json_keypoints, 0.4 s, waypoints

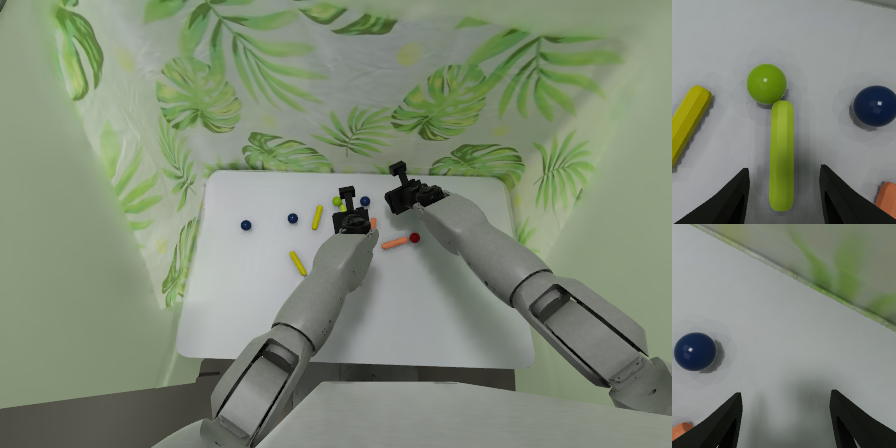R 645 -108 66, 53 29 -79, 47 -88 0, 55. L 575 40 52, 59 12 -80, 20 -98 0, 44. Base. Head 0 66. Camera 159 63 984, 39 1 -92, 0 -100 -1
{"right": {"points": [581.5, -143.2, 160.9, 627.7, -75.3, 65.7, 663.2, -141.1, 65.3]}, "left": {"points": [504.0, 25.3, 148.1, 581.2, 8.7, 52.2, 568.5, 71.5, 52.5]}, "base": [0.0, 0.0, 0.000], "head": [0.000, 1.154]}

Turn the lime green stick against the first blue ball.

{"right": {"points": [581.5, -143.0, 160.9, 627.4, -74.8, 65.6, 663.5, -141.8, 65.4]}, "left": {"points": [518.1, 38.3, 128.0, 595.3, 20.7, 32.3, 582.8, 84.4, 32.4]}, "base": [-0.3, 0.2, 0.000]}
